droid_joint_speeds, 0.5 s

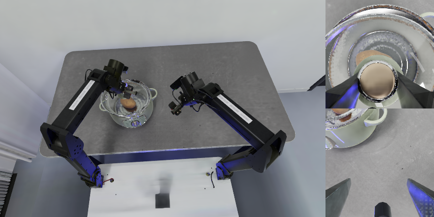R joints 33 80 76 -54 -4 -9, 294 -105 216, 38 35 -85, 67 -74 -1, 74. L joints -22 98 95 -63 -3 2, 377 151 202, 37 -12 -92, -41 -91 -5, 44. Camera -125 -25 929, 48 -1 -88, -6 -100 -2

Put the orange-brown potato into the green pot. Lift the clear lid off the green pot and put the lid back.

[0.00, 0.00, 0.00, 0.00, 0.00, 0.00, 0.14, 0.00, 0.00, -0.01, 0.01, 0.00, -0.01, 1.00]
